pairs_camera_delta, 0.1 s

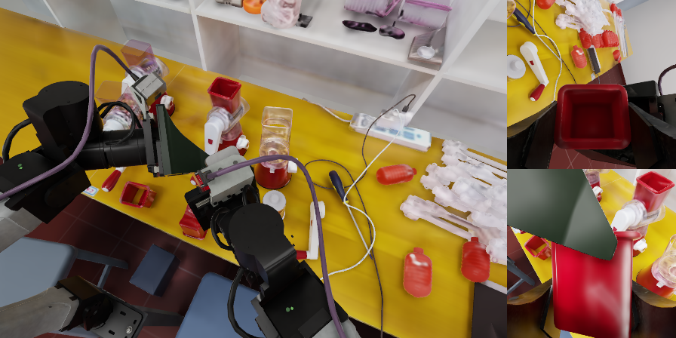R -70 25 473, -49 -67 56, 87 -44 23, 51. L -77 -10 447, 96 -11 27, 27 -4 -96, 71. Camera 701, 0 -51 -86

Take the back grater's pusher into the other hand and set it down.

R: position x=-1 y=-1 z=-1 rotation rx=+0.6 ry=-0.2 rz=+0.0 grip=-6 | L: position x=+0 y=+2 z=+0 rotation rx=-0.3 ry=+0.3 rz=+0.6 grip=-6
